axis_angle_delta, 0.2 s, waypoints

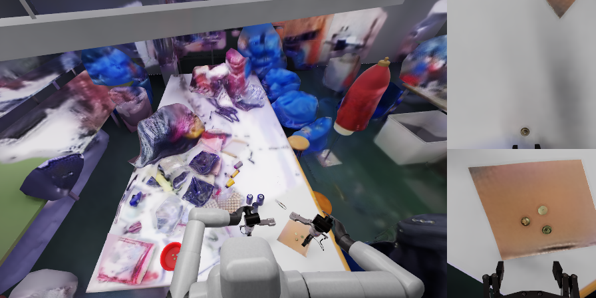R 249 -445 96, 0 -1 -100, 63 -77 0, 70. L 326 -95 45, -1 1 -100, -99 -10 1, 25. Camera -42 59 1247, 70 -4 -72, -8 -100 -3

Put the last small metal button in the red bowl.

right position: 0.0 0.0 0.0; rotation: -0.29 -0.95 0.06 0.1; gripper: 7.1
left position: 0.0 0.0 0.0
